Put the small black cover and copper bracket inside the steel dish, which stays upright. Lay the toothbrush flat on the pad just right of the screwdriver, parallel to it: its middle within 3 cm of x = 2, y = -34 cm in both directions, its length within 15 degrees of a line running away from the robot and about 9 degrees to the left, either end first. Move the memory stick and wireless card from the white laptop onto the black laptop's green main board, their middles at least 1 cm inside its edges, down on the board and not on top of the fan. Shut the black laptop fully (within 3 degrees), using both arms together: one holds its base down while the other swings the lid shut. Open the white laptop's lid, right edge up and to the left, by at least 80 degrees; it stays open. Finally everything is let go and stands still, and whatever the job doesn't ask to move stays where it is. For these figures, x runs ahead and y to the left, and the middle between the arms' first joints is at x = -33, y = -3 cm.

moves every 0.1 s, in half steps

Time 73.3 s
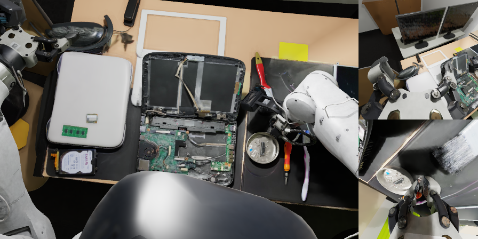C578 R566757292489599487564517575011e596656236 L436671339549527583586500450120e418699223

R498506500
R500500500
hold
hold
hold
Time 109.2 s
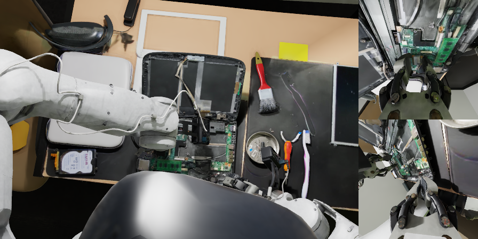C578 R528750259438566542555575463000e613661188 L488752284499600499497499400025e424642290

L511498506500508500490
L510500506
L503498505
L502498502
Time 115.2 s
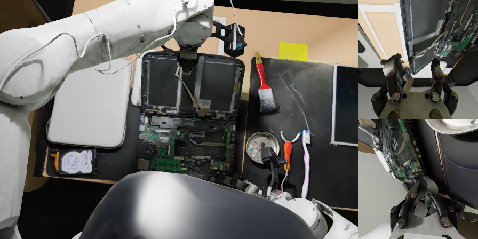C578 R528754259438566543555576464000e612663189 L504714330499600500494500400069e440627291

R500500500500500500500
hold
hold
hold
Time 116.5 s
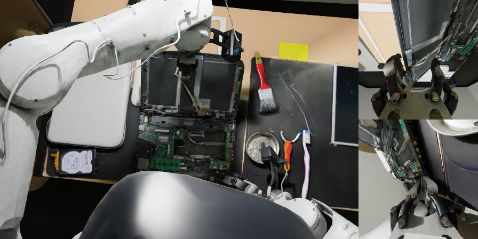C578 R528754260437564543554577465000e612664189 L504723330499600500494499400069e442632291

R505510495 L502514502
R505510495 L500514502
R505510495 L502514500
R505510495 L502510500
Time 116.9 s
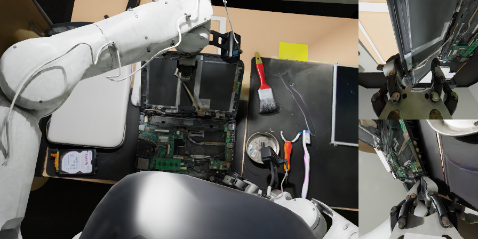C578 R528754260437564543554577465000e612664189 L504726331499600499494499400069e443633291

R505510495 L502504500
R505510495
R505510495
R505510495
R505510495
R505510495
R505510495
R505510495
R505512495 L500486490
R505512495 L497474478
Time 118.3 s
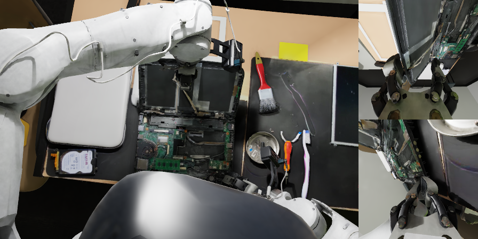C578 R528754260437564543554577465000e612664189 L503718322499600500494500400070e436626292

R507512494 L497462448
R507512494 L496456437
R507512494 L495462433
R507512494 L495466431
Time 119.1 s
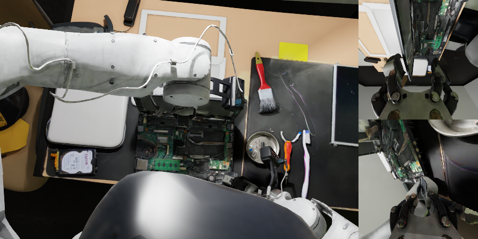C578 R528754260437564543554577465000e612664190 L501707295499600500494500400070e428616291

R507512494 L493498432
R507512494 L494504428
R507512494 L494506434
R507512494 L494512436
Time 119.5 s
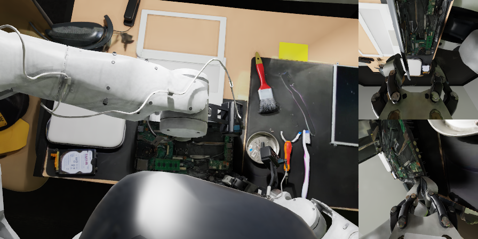C578 R528754260437564543554577465000e612664190 L500708283499600500494500400070e428615291

R507512494 L495520431
R507512494 L494522436
R507512494 L492530438
R507512494 L492538436
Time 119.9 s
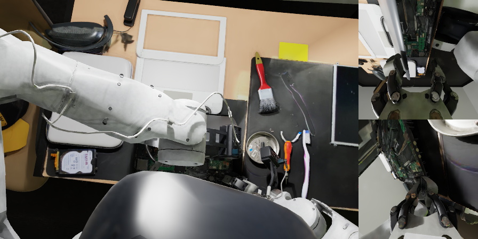C578 R528754260437564543554577465000e612664190 L500713271500600501495501400070e430618291

R507512494 L493536440
R507512494 L492542444
R507512494 L492548444
R507512494 L493532461
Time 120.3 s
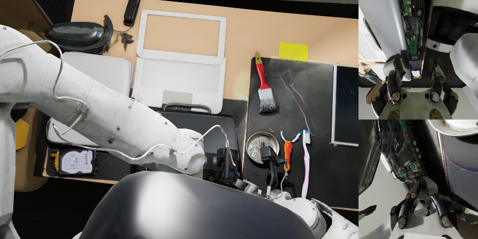C578 R528754260437564543554577465000e612664189 L499721261500600500494500400070e435623292

R507512494 L494526473
R507512494 L497530476
R526496488 L494532475
R546480484 L495528477
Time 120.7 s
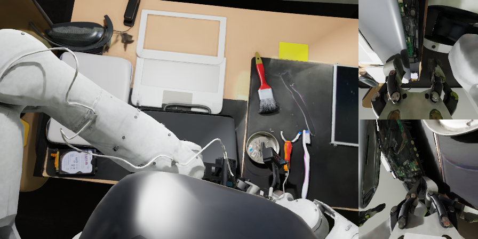C578 R531754258437565542554576464000e613662188 L499727257500600500494500400070e437626292

R560466485 L495532479
R559458489 L495538479
R552466493 L496530482
R546468494 L496538482
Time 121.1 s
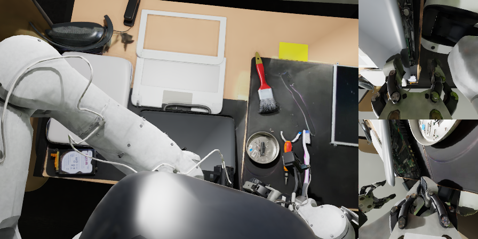C578 R541747255437566542555575463000e616653182 L498733254500600500494500400070e440631291

R539466493 L496546482
R530476497 L495536487e505536497
R516486500 L496530491e501532496
R508490500 L498528490
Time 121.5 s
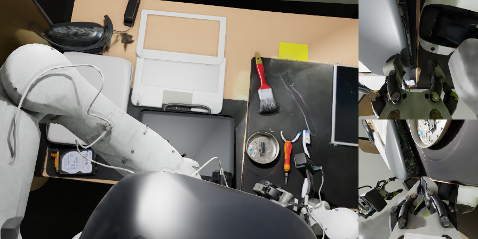C578 R546744254438566542555575463000e617648179 L498740252500600500493500400070e441636291

R506490501 L498528492
R505490503 L497522495
R503494503 L497518497
R501496504 L497516497
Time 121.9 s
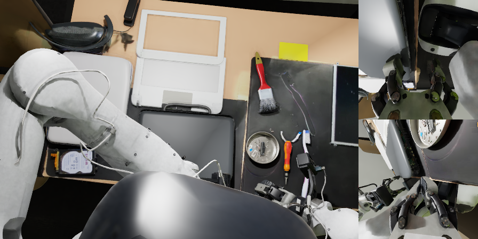C578 R547743254438566542555575464000e617647178 L498745251500600500494500400070e443640290

R500496502 L498516498
R500496502 L498516498
R500496502 L498516498
R498496502 L500512498
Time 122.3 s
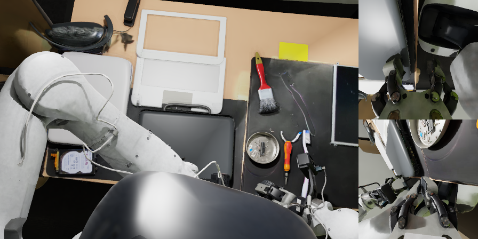C578 R548743254438566542555575464000e617647178 L498747250500600500494500400070e443642289

R498496502 L500506498
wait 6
L500502500
L500506500
L500506500
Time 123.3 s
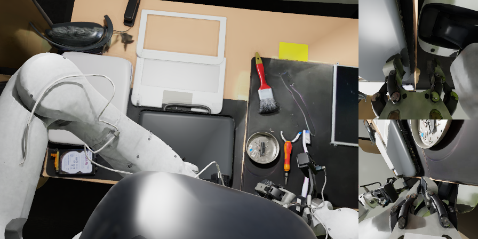C578 R547742254438565543555576464000e617647178 L498748250499600500494499400070e443642289

L500500500
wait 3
L500468500
L498436502
L488442527503484503490
L474464547506468507490
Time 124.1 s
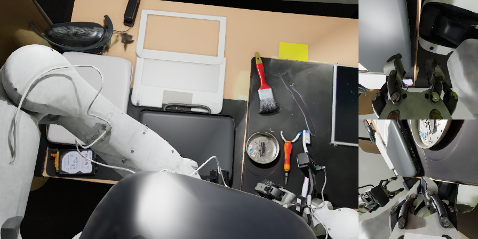C578 R547742254438565543555576464000e617647178 L496740253497600500501500400065e440637291

L465484555504462509493
L465492555504462509500
L465496557505462511500
L465496555505462511500e459508501
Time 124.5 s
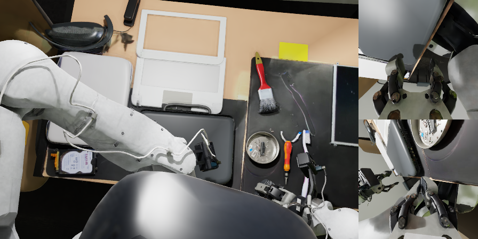C578 R547742254438565543555576464000e617647178 L488739263489599501527504404061e432636291

L465496557506460509500e457510499
L464498551504460509500
L462498551502462510500
L465498555504462509500
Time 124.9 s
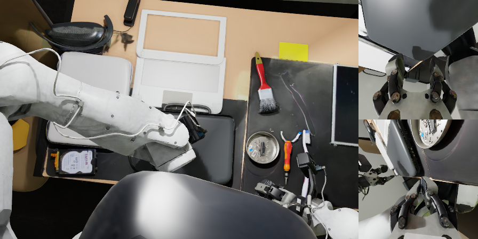C578 R547742254438565543555576464000e617647178 L482738272483599500549508413061e426637291

L463498555505460511500
L463496553505460511500
L463496553504462509500
L464498551504462509500
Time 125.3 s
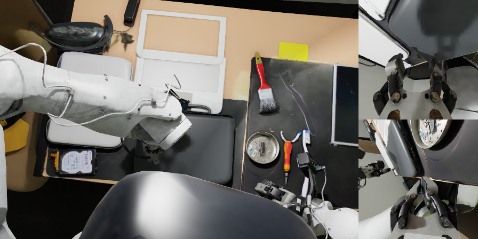C578 R547742254438565543555576464000e617647178 L473738284475597497571516432061e421637291

L463498553503460512500
L463498553503460512500
L463496555504460509500
L462496551504462509500
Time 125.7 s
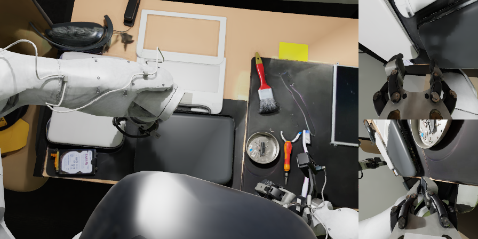C578 R547742254438565543555576464000e617647178 L466738295469595491586524454061e419637291

L462498551504462509500e498486502
L466498549504462509500e509476504
L476496540506478507500
L481494535506482507500
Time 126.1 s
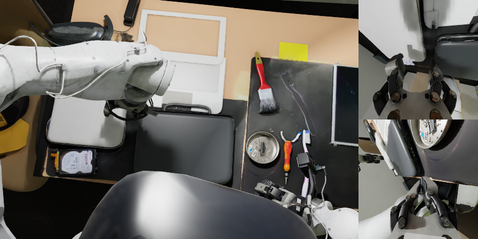C578 R547742254438565543555576464000e617647178 L460738302467593486592529474061e419634291

L484496528503480505500
L480494537506482507500
L483496526503484505500
L491496516503492503500
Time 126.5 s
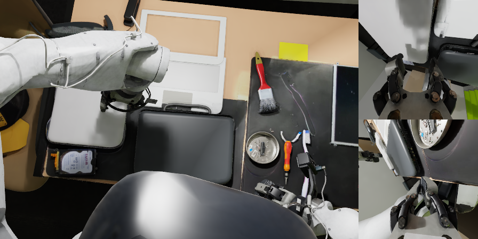C578 R547742254438565543555576464000e617647178 L457738306465592483593532484061e422631292

L494500511502496502500
L498506509500496500500
L497512507500494502500
L497514503e519496502
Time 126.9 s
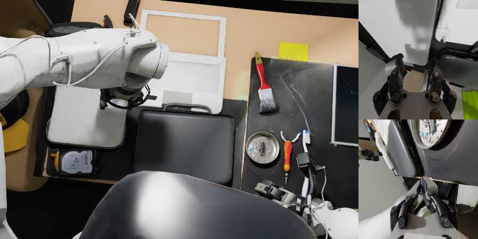C578 R547742254438565543555576464000e617647178 L456739309465592483593533487061e423631292

L497512503500496502500e519492502
L494506511
L500500508
hold
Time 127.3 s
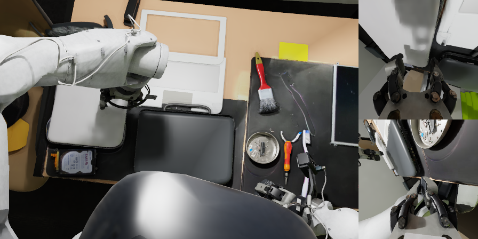C578 R547742254438565543555576464000e617647178 L455741309464592483593534489061e426631292

hold
hold
L500516500
L500532500
L497538497
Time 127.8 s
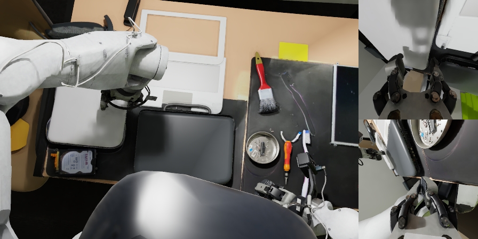C578 R547742254438565543555576464000e617647178 L455744309464592483593535489061e426633292

L495534497
L488518501
L480506502e500486502
L472500504e498478502
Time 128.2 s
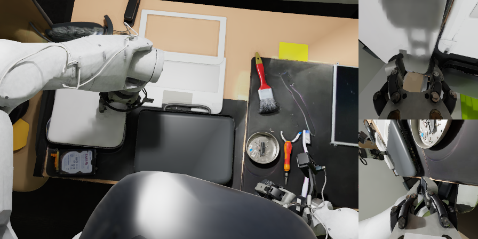C578 R547742254438565543555576464000e617647178 L453749309465592482594533489061e427635292

L471496508
L477496507
L479498507
L481486508
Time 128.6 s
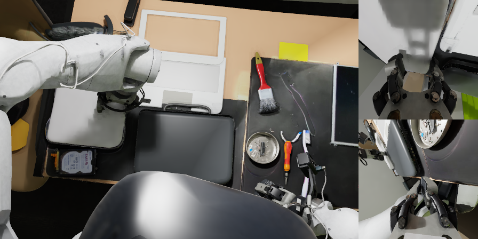C578 R547742254438565543555576464000e617647178 L452748308466592482594532488062e426633292

L481472508
L479464509
L479464509
L479478509e502468500
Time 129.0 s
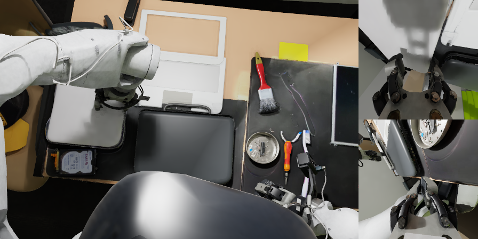C578 R547742254438565543555576464000e617647178 L452743308466592482594532488063e425628292

L481490508e506480501
L482496510
L481498508
L481500508
L481500508
L481500508
L481498508
L497502507
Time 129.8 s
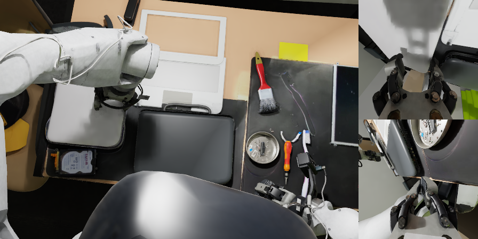C578 R547742254438565543555576464000e617647178 L452742308466592482594532488063e426626292

L511506506
L511518502
L507528494
L492512493e512494499
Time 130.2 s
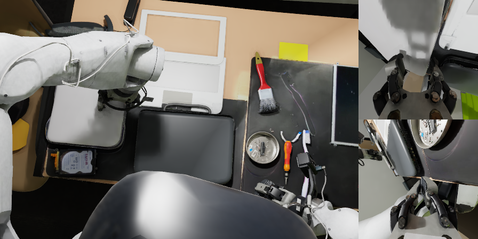C578 R547742254438565543555576464000e617647178 L453745309464592483593534489061e429629292

L485490499e506472501
L477448509502500500500
L477420507
L465408510501498496500
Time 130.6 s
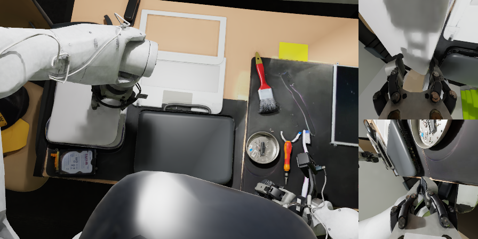C578 R547742254438565543555576464000e617647178 L451735308467592482594532489061e425619291

L455410510500498492500
L443414513500498490500e436416471
L435420512502498489500e435422463
L423426513502498489500
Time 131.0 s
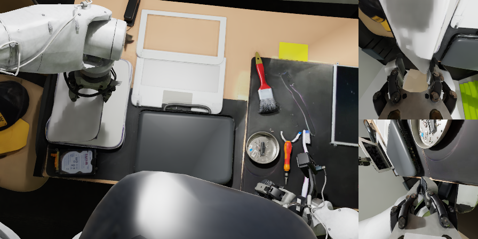C578 R547742254438565543555576464000e617647178 L442718309476595480597522488062e413604285

L417432514502498489500
L415446515500498492500
L419460514500498492500
L431472511501496494500
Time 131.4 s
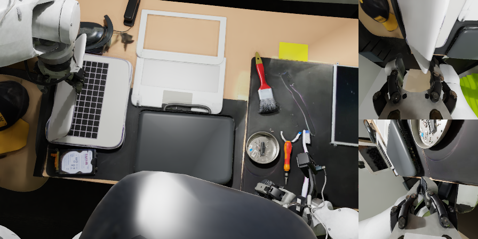C578 R547742254438565543555576464000e617647178 L431708311484596479598514487062e400597278

L427480512503496495500
L419484512503498495500
L423488511501498496500e444512467
L430494507499496494500e448518470
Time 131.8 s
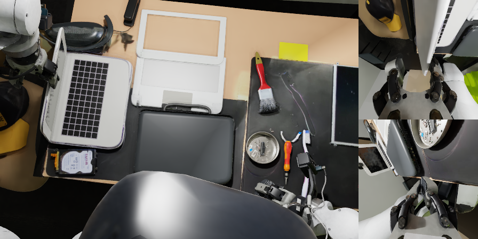C578 R547742254438565543555576464000e617647178 L416704313489597479599508488062e389597270

L440496507498496492500
L444498506501498494500
L454498504501498496500
L464500504499498496500
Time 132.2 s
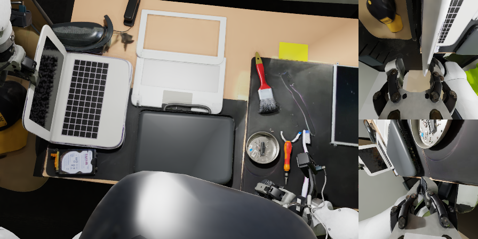C578 R547742254438565543555576464000e617647178 L407704314494598479599503488062e383599266

L472500502
L476502501500498498500
L478502503
L480502502500500498500
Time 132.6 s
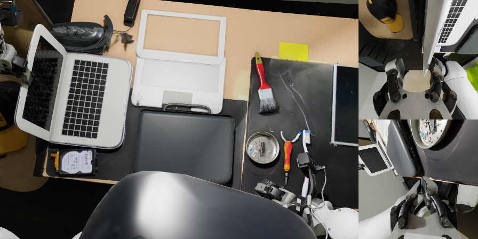C578 R547742254438565543555576464000e617647178 L403704314496598479599502489062e381600265

L482500502
L482500502500498498500
L482500502
L488500501e502492498
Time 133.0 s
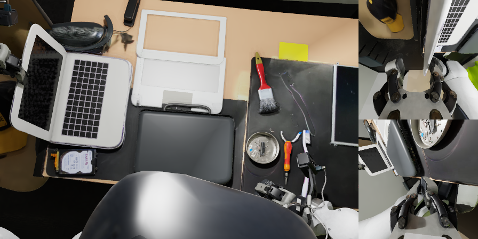C578 R547742254438565543555576464000e617647178 L400704315497598478599500489062e380601264

L494500501e504492499
L496498501
hold
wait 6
L512488499
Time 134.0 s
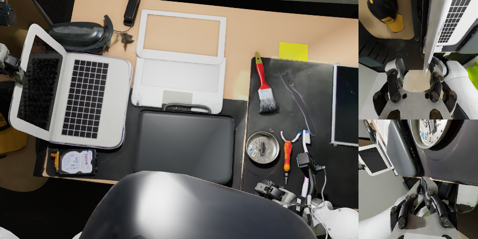C578 R547742254438565543555576464000e617647178 L399704315497598478599501489061e381600264

L526476496
L526448496
L514426499
L507426503
